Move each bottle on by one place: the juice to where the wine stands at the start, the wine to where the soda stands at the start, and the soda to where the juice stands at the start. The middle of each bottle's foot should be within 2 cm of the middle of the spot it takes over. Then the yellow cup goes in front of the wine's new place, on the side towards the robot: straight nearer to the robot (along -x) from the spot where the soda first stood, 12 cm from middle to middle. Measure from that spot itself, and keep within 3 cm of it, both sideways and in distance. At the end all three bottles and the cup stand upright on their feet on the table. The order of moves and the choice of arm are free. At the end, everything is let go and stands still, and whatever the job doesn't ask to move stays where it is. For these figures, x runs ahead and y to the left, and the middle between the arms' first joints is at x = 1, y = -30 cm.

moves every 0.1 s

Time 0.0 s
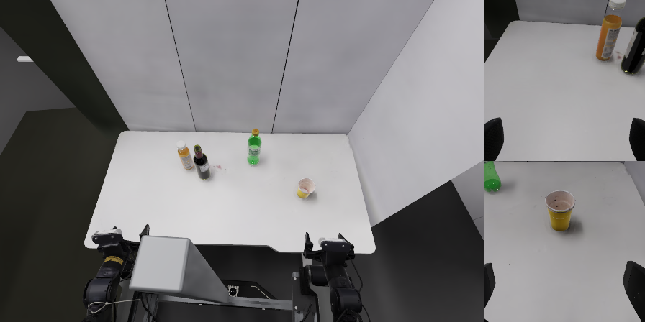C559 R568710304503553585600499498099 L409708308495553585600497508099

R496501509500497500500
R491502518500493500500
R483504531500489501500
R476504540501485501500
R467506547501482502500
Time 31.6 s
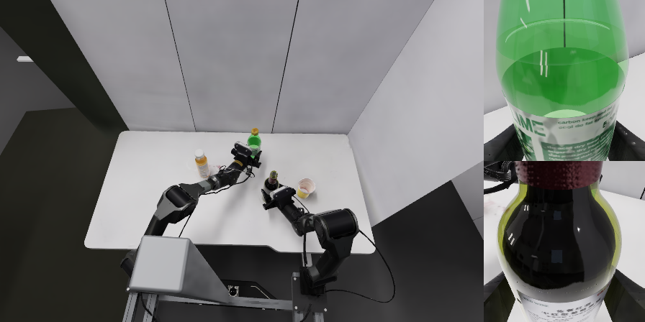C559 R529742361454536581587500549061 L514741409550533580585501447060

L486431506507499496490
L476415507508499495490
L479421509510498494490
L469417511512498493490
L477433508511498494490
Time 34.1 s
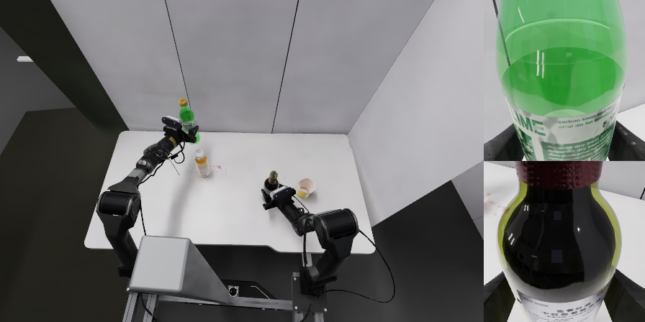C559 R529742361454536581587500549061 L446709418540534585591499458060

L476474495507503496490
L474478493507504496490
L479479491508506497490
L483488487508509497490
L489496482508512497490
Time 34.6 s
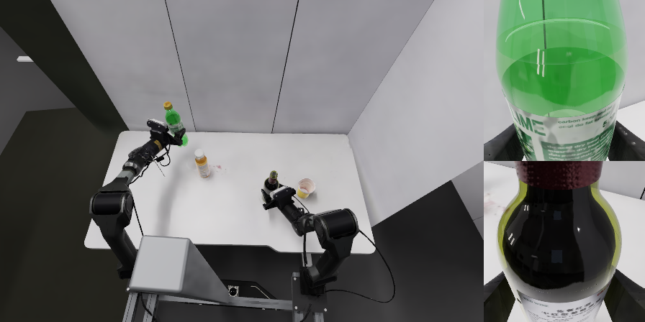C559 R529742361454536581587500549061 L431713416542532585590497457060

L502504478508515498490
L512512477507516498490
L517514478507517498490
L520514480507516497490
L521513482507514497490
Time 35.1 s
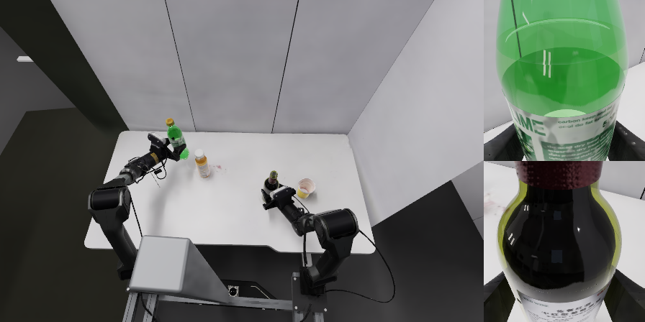C559 R529742361454536581587500549061 L432726407555532577582497443060

L517508486507512497490
L513506491507508496490
L510503496508505495490
L507495499508504495490
L506492501507502495490
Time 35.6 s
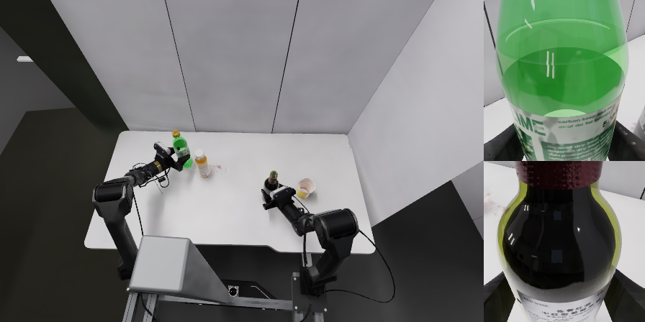C559 R529742361454536581587500549061 L435739402562533571576498435060

L505491501507502495490
L505488502507502495490
L505487501506502496490
L504488500504501496490
L504491499503501497490
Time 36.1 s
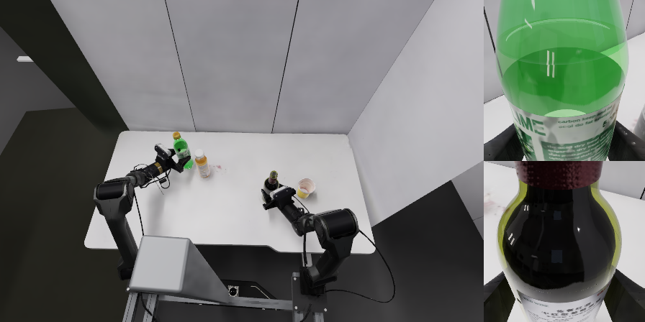C559 R529742361454536581587500549061 L435741402562532571576499435060

L503493499502501497490
L503496499502501498490
L503498498501501498490
L503498498
L503498498
L503498498
L503498498
L503498498
L502498498
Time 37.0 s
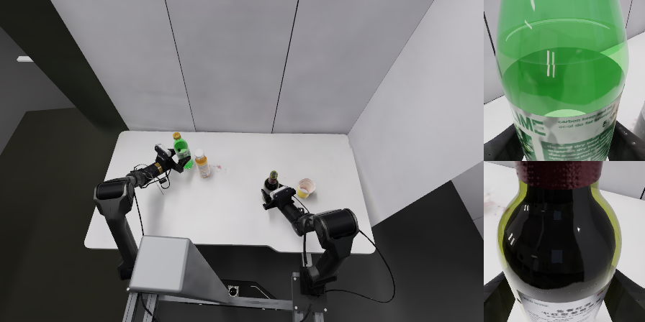C559 R529742361454536581587500549061 L436741402562532571575500434060

L502498499
L502498499
L502498499
L503498499
L502498499
L502498499
L503498499
L502498499
R498485505504500502490 L502498499
R496470509509500504490 L503498499
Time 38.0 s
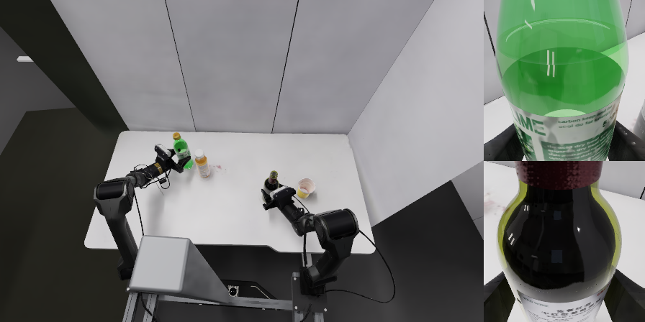C559 R529742361455537581587500549061 L435741402563531571575500434060

R496471509508500504490 L502498499
R495458510510500505490 L503498499
R493443512511500506490 L503498499
R492443513513499507490 L503498499
R487436520514499507490 L502498499
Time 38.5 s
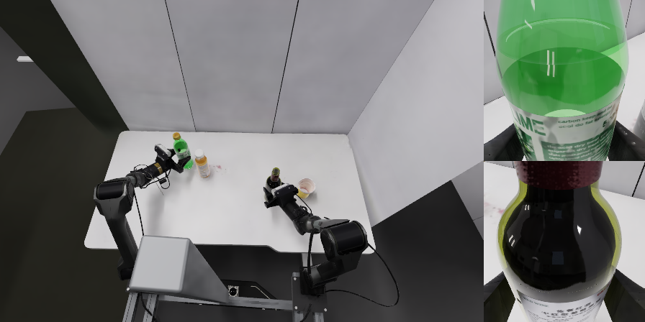C559 R531738361458540581589501546061 L435741402563531571575500434060

R483432525514498507490 L502498499
R483439522513498506490 L502498499
R479442528514498506490 L502498499
R475445535514499505490 L502498499
R474445541514499506490 L502498499
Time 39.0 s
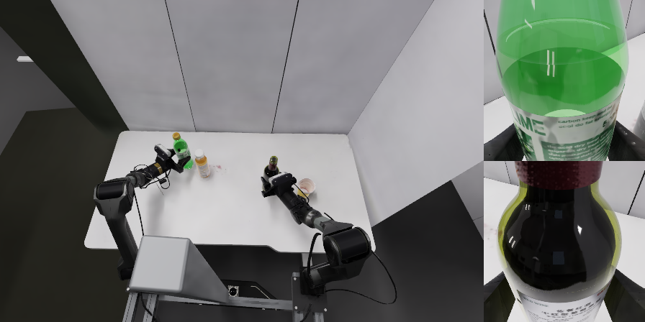C559 R527729370459539582590501544061 L435741402562531572575499434060

R474451546514500506490 L502498499500500499518
R474458548514501506490 L501498499500500499518
R474462549513501505490 L500499499499500499512
R479462535513500505490
R479461535514499505490 L499502499
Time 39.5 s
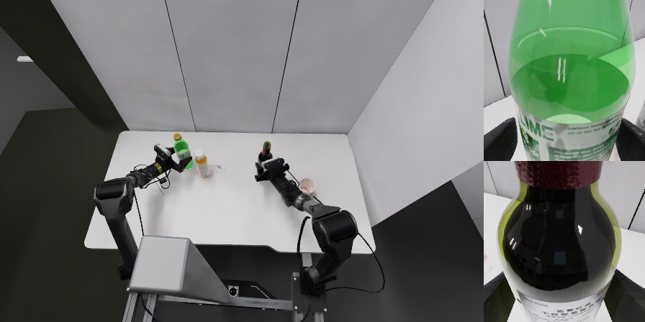C559 R522729385463540584592501540061 L436740402563529572576498434077

R476460540515499505490 L499502499
R473460548515500505490 L499502498
R477457537515500505490 L500502498
R477455537515500506490 L495499493
R476454541515500505490 L490497487
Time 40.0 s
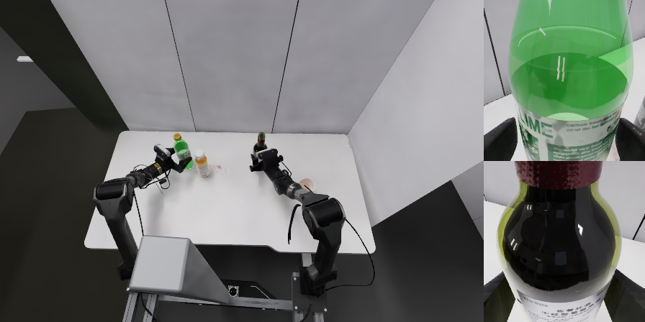C559 R518732397465540584592501538061 L436740402563530572576497435077

R477452539516500505490 L489496487
R479456533516500505490 L484493481
R481460529516499505490 L479489474
R483460523515499505490 L481490475
R485464518515499505490 L481487474500499501500
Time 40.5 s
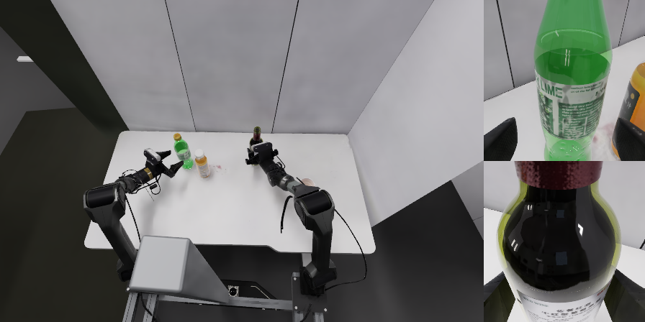C559 R515737408467541585593501536061 L427736394562530572576497435077

R486467515516498505490 L481484471500498501500
R486463513517498506490 L485486476
R487464512516498506490 L486485477500497501521
R487464511516498505490 L487485478499496501521
R488464510515498505490 L490489483499497501511
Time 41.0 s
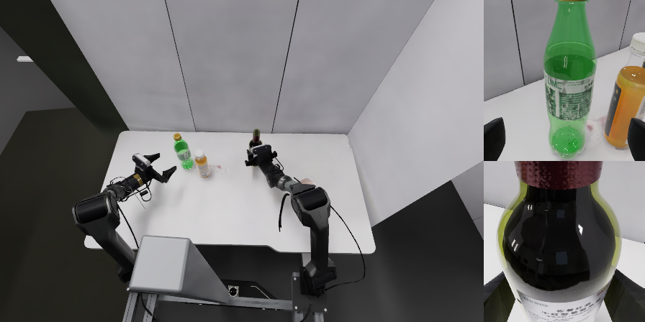C559 R514742409467540585593501536061 L421729385559529575579498439096

R489471507511498503490 L493494489
R490478504508498502490 L496498492
R490482503507498502490 L497499493
R491486502506498501490 L498499494
R491489501505498501490 L498499495
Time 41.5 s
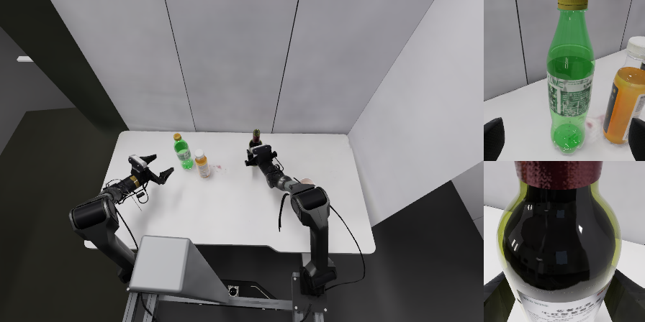C559 R514742409467539586593501536061 L419727382558530576580498440098

R491491501504498501490 L498499496
R491494500504498500490 L498499496499499501500
R491497499503498500490 L499500496
R492499499502498500490 L499500496
R492500498 L498501497
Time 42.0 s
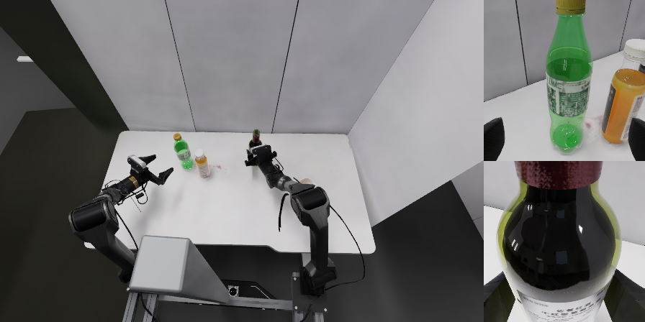C559 R514742409467539586593500536061 L419726381558529576580498440098

R492500498 L497502498
R492500499 L498502498
R492500499 L498502498
R492500498 L499503498
R492500498 L499503498
R492500498 L499503498
R492500498 L499503498
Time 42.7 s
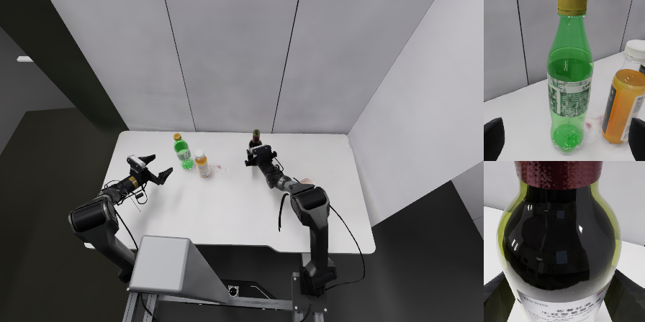C559 R514742409467538586593500536061 L418726381558529576580497440098

R492500498 L499503498
R493500498 L498502499
R494500498 L498502499
R495500499 L499502500
R495500499
R496500499
R496500499
R496500499
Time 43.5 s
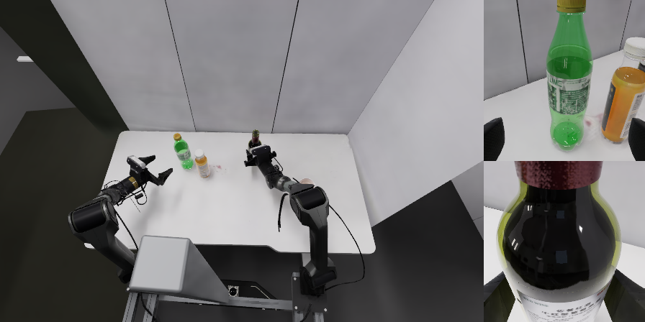C559 R513742409466537586593500536061 L418726381558530576580498440098

R496500499
R496500499
R496500499
R496500499
R497500499
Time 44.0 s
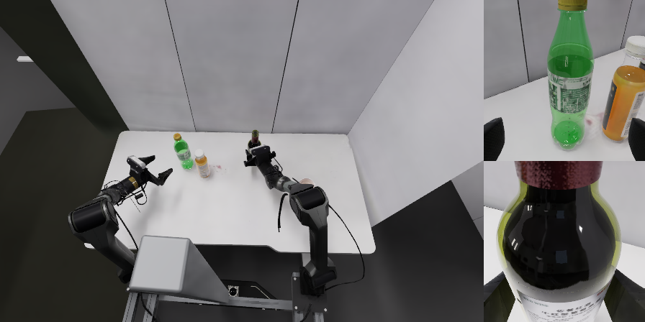C559 R513742409466537586593500537061 L418726381557531576580498441098

R498500499
hold
hold
R499500500499499499540
R499500500499499500540
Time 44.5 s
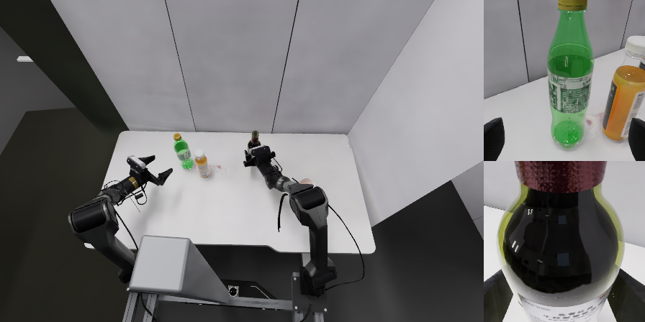C559 R512743409465538586593500537076 L418726381557531576580498441098

R500499499499499500532
R504497501501500499512
R509493494
R513489486
R519483474
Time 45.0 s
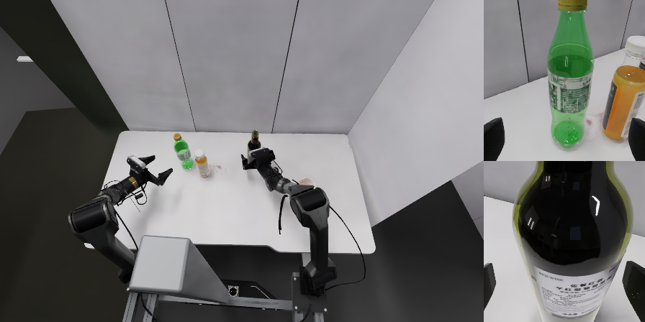C559 R512743404465540584592501538098 L418726381557531576580498441098

R523476466502502500500
R532474458501504499500
R538475452500505499500
R547478452499507498500
R553481454498509498500
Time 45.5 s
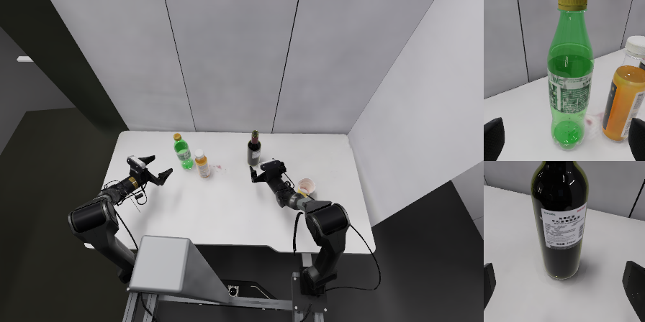C559 R523735384468543584594501535098 L418726381557531576580498441098

R558483458498511498500
R561485459497512497500
R562487459496512497500
R562489458496512497500
R561495456496513498500
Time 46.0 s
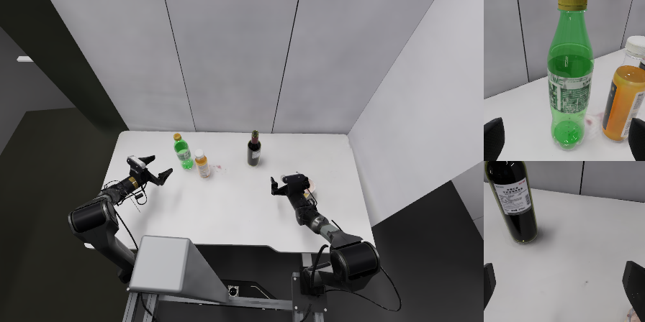C559 R546729366482547586598501520098 L418726381557531576580498441098

R559500455496514497500
R553509458496513497500
R548516462495513497500
R538524474494511498500
R528529484494509499500
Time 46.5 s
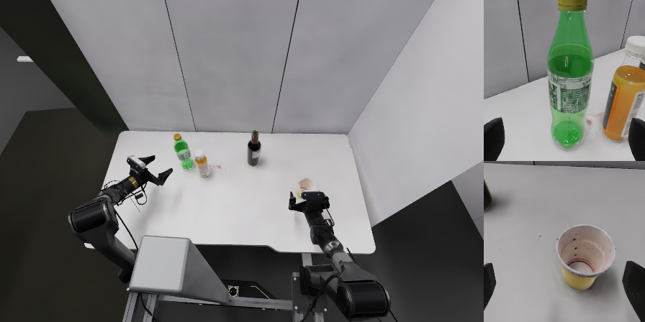C559 R563734350497554584600500504098 L418726381557531576580498441098

R518526494496507500500
R512522501497505500500
R509512502499503500500
R508505501
R506501500
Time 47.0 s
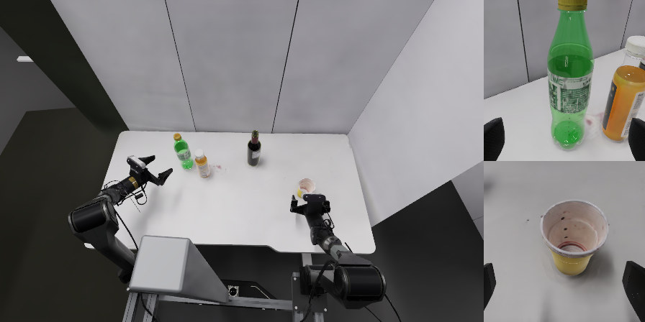C559 R566741350500557582600501500098 L418726381557531576580498441098

R505500500
R505501499
R505501499
R505501499
R505500499
R505501499
R505500500
R505500500
R504500500
R504500500
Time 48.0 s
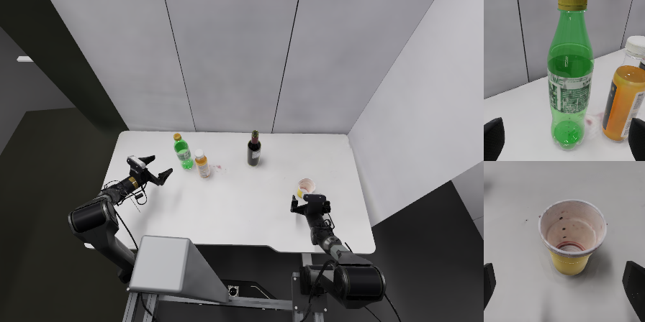C559 R566741350500557582600501500098 L418726381557531576580498441098

R503500500
R503500500
R503500500
R503500500
R503500500
R503500499
R503500499
R503501499
R502500500
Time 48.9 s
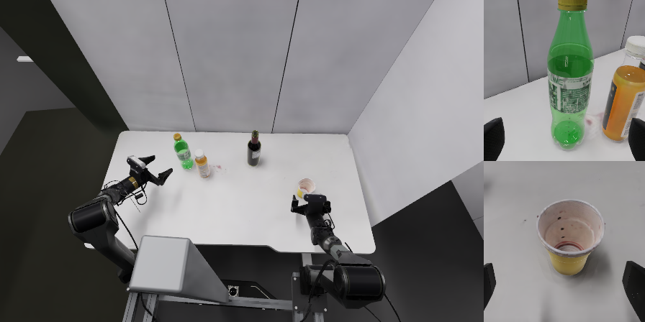C559 R567741349500557582600501499098 L418726381557531576580498441098

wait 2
R503506507
R504511515
R504517525
R504519533
R503520536
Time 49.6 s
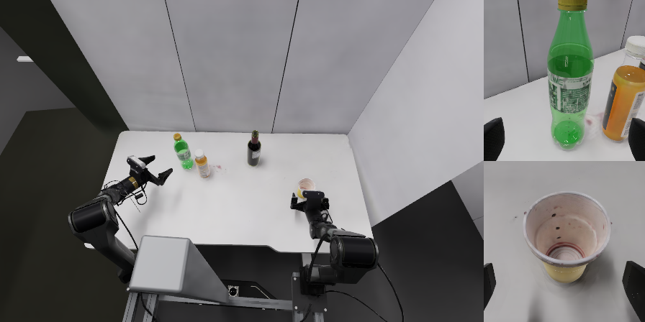C559 R568749356501559581600500499098 L418726381557531576580498441098

R502520535503500500500
R501512524
R501509520
R501509519
R501506515502500500495
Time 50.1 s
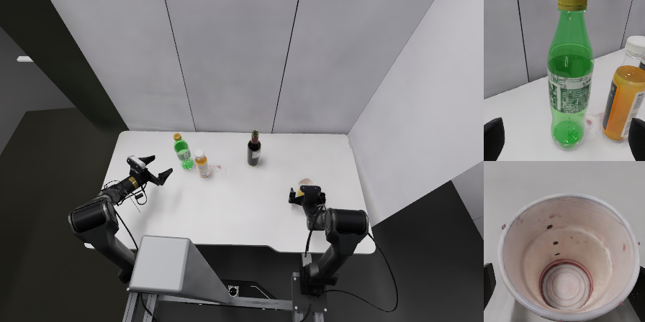C559 R568756364501559581600500499098 L418726381557531576580498441098

R501501509502500500495
R501497505502500500492
R502497504502500500492
R502497504501500500492
R501497504501500500492
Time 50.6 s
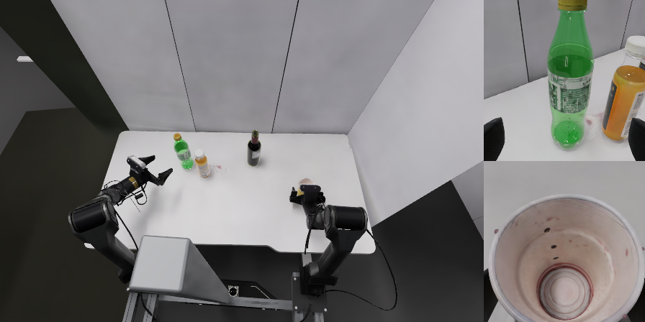C559 R569757366501558581600500499085 L418726381557531576580498441098

R500497504501500500492
R500497503501500500492
R500497503501500500492
R501497503501500500492
R501497503501500500492
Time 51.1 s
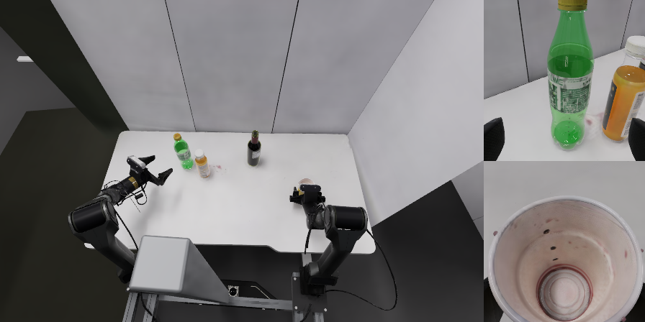C559 R569757366501558582600500499069 L418726381557531576580498441098

R500497503501500500492
R500497503501500500492
R500498503501500500492
R501497503501500500492
R501497503501500500495
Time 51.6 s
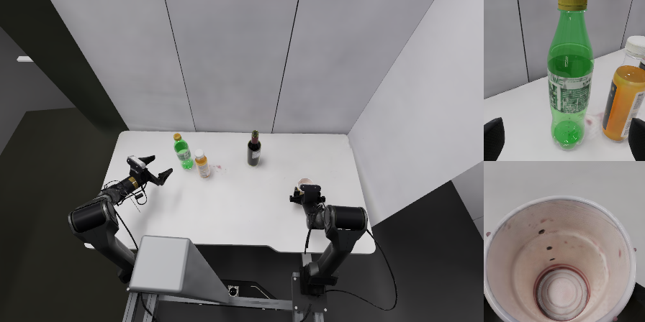C559 R569757366501558582600500499062 L418726381557531576580498441098

R500497503501500500495
R500491503501500500506
R500485503
R501475503
R501467503
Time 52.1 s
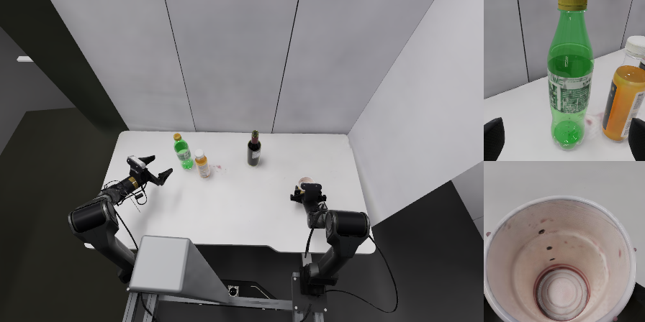C559 R569752366501557582600500499062 L418726381557531576580498441098

R500475502
R500486502
R500494502
R500495502
R500494503
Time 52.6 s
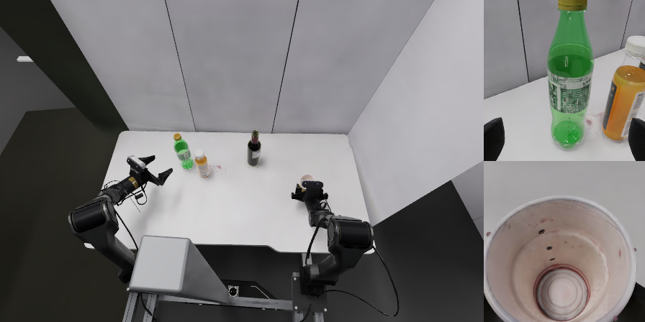C559 R569749366501558581600500499062 L418726381557531576580498441098

R500494503
R500494503
R500494503
R499494503
R499495502
R499497501
hold
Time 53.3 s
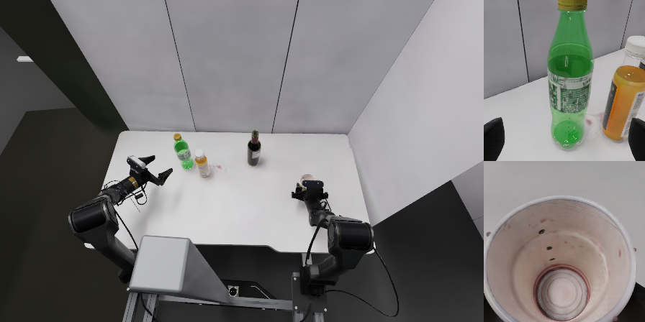C559 R569748367501557582600500498062 L418726381557531576580498441098

hold
R489495502500497500500
R478492504500494500500
R467491506500492500500
R461491507500491500500
R466493506500492500500
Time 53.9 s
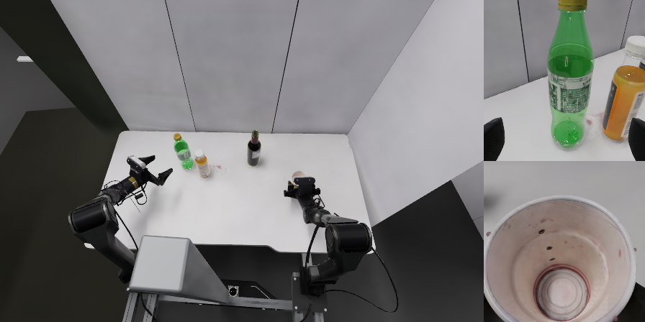C559 R558745369493557582600500508062 L418726381557531576580498441098

R465496506500491499500
R462498506500491499500
R459500507500490500500
R458504507499490500500
R457507507499490500500
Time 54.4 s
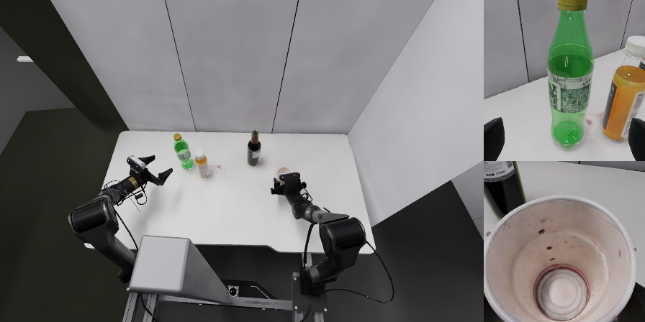C559 R542743373481556581597500523062 L418726381557531576580498441098

R457507506499490499500
R457507506499490499500
R457506506499490499500
R459506505499490499500
R459507505499490499500
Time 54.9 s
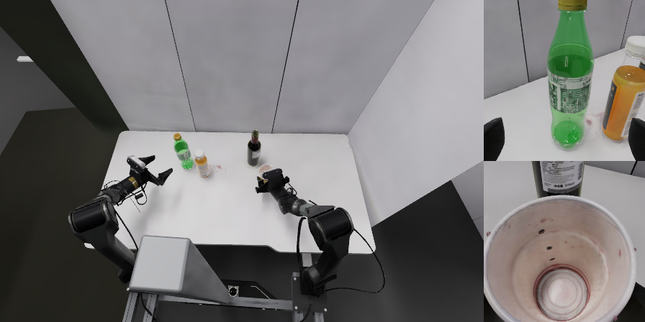C559 R524745376470556577593500537062 L418726381557531576580498441098

R461508504499490499500
R472508503498492499500
R479513501499494499500
R484517501499496499500
R487516500499497500500
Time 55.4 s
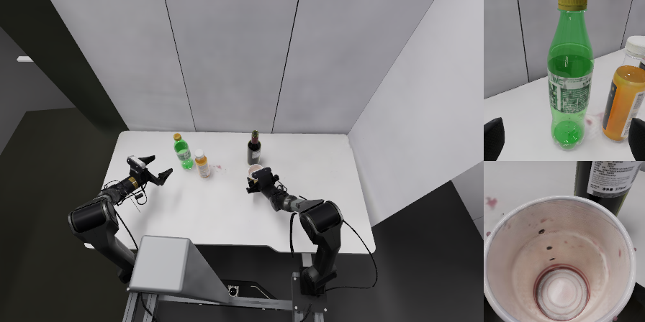C559 R514749377464558573589500545062 L418726381557531576580498441098

R491514501
R494512501
R496512501
R496510501
R497508500
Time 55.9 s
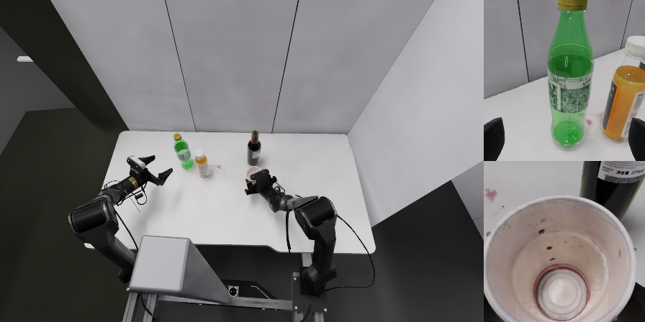C559 R513754378463558573589500546062 L418726381557531576580498441098

R497508500
R498509500
R498511499
R498508499
R498505499
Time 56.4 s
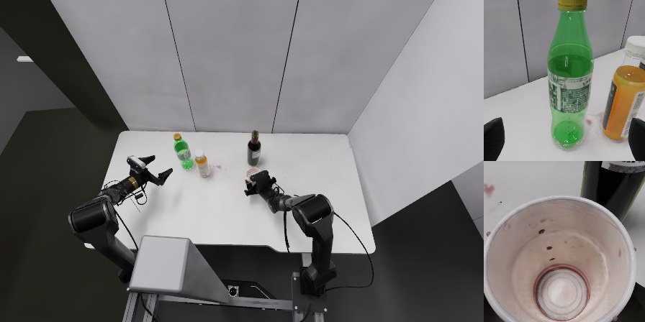C559 R513756378463558573589500546062 L418726381557531576580498441098

R499503498
R499503498
R498503498
R499503498
R499503498
R499503498
R499503498
R499503498
R499503498
R499503498
R500502498
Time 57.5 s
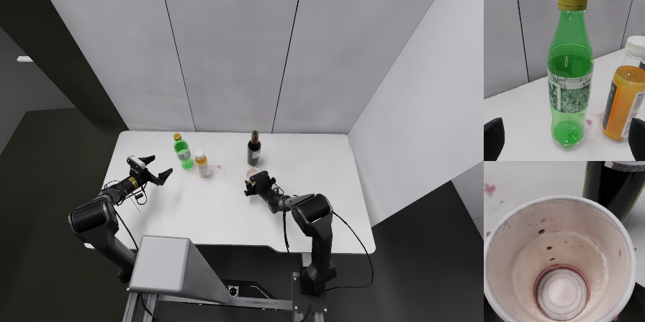C559 R512757378462557573589500546062 L418726381557531576580498441098

hold
hold
hold
R501501499500499499537
R501501499500499499537
R501500499500500500524
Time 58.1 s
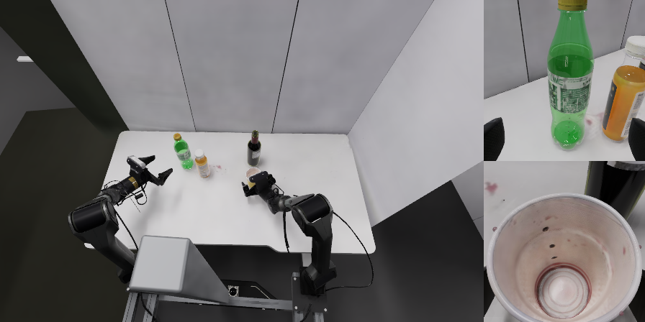C559 R512757378462557573588500547093 L418726381557531576580498441098

R501500500500500500506
R505494494
R508488488
R514479478
R517472472
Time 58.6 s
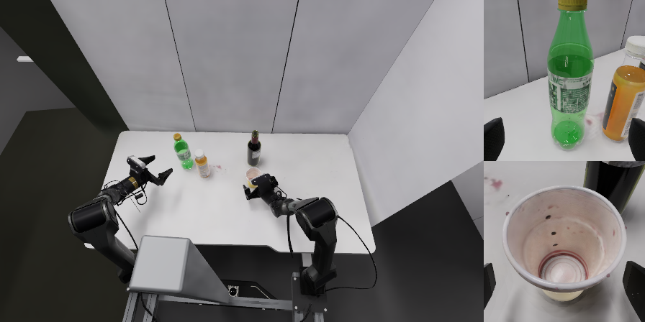C559 R515753372462557573588500547099 L418726381557531576580498441098

R519469469
R519469469
R516471474
R513473479
R510479484
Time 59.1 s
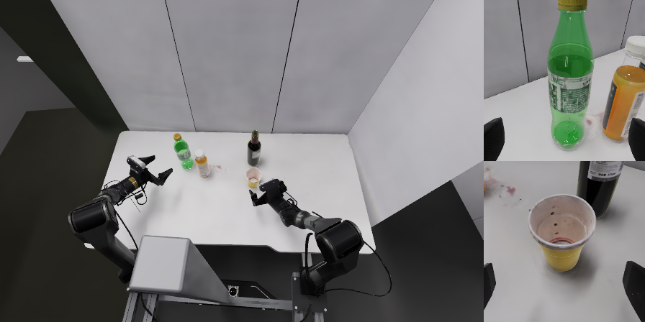C559 R520742362461556573588500547099 L418726381557531576580498441098

R508483486
R506490491
R504496495
R502499498
R502499499
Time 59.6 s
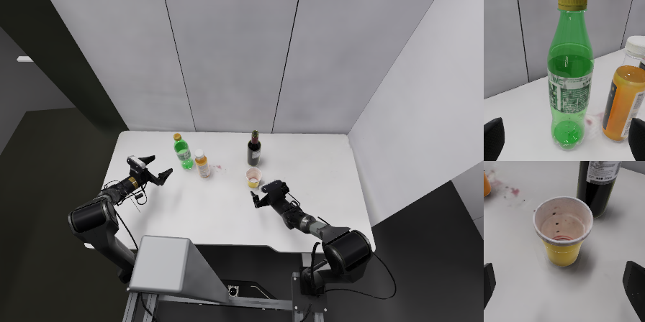C559 R522738359461556573588500547099 L418726381557531576580498441098

R502499500
R502499500
R502499500
R502499500
R502499500
R502499500
R502499500
R502499500
R502498500
R502498500
R502498500
R502499500
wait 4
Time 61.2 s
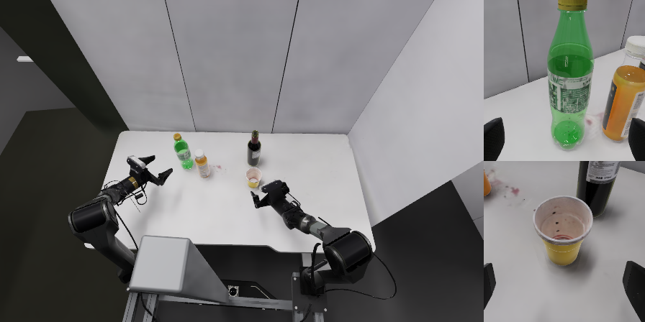C559 R522737358461557573588500547099 L418726381557531576580498441098

hold
hold
hold
hold
hold
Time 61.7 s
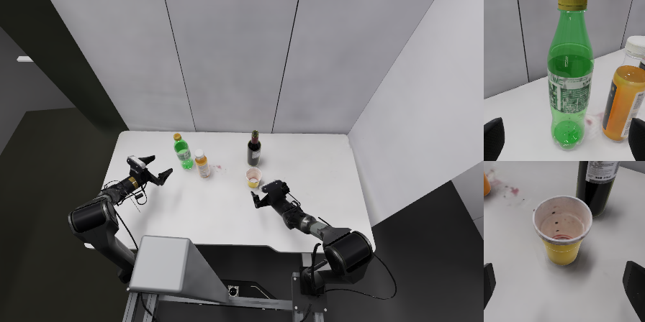C559 R522737358461557573588500547099 L418726381557531576580498441098

done
